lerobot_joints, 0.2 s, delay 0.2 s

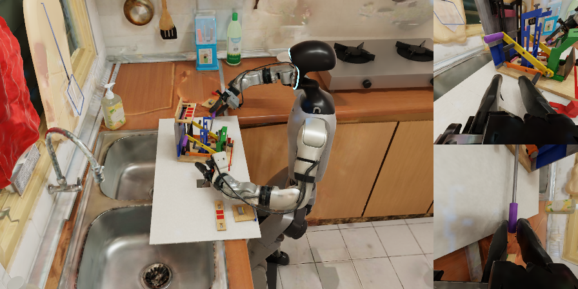R joints -40 -77 50 18 6 -24 32, 357 -219 38, 61 46 -64, 71 4 71, 14. L joints -9 36 -10 4 -27 -4 -40, 339 116 56, 66 -74 -13, -75 -65 -15, 27. Camera 143 1033 919, 12 -76 -64, -99 -16 0
{"right_j1.pos": -39.7, "right_j2.pos": -77.5, "right_j3.pos": 50.0, "right_j4.pos": 18.3, "right_j5.pos": 6.5, "right_j6.pos": -24.1, "right_j7.pos": 32.1, "right_grip.pos": 19, "left_j1.pos": -8.6, "left_j2.pos": 36.3, "left_j3.pos": -9.7, "left_j4.pos": 4.5, "left_j5.pos": -27.3, "left_j6.pos": -3.6, "left_j7.pos": -40.1, "left_grip.pos": 37}

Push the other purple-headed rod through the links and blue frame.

{"right_j1.pos": -39.5, "right_j2.pos": -77.6, "right_j3.pos": 50.1, "right_j4.pos": 16.7, "right_j5.pos": 6.5, "right_j6.pos": -22.8, "right_j7.pos": 31.8, "right_grip.pos": 0, "left_j1.pos": -8.6, "left_j2.pos": 36.3, "left_j3.pos": -9.7, "left_j4.pos": 4.5, "left_j5.pos": -27.3, "left_j6.pos": -3.6, "left_j7.pos": -40.1, "left_grip.pos": 37}
